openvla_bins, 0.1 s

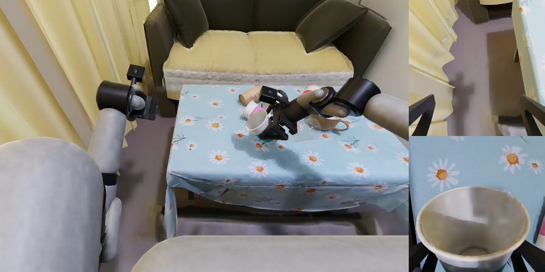R 182 -25 619, -58 40 71, 24 -75 62, 69. L -215 -95 654, -11 -7 99, 98 18 12, 89. Base. Camera 534, 0 -70 -71

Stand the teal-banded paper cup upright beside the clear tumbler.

139 130 125 132 122 139 194 128 128 128 128 128 128 254 128 128 128
